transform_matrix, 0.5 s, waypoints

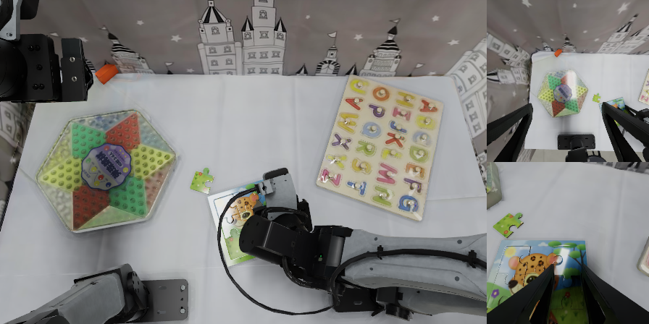R 171 -28 22, 67 20 -71, 28 -96 0, 39. L 271 271 314, 47 0 -88, 0 -100 0, 98. Camera 10 38 684, 35 -3 -94, -4 -100 1
right matrix: 0.683 0.284 0.673 0.171 0.200 -0.959 0.201 -0.028 0.703 -0.002 -0.711 0.022; gripper: 0.039
left matrix: 0.882 0.001 0.471 0.271 0.003 -1.000 -0.002 0.271 0.471 0.003 -0.882 0.314; gripper: 0.098

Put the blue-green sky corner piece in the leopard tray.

right matrix: 0.662 0.266 0.701 0.174 0.153 -0.963 0.221 -0.025 0.734 -0.039 -0.678 0.030; gripper: 0.035
left matrix: 0.882 0.002 0.471 0.271 0.004 -1.000 -0.002 0.271 0.471 0.004 -0.882 0.314
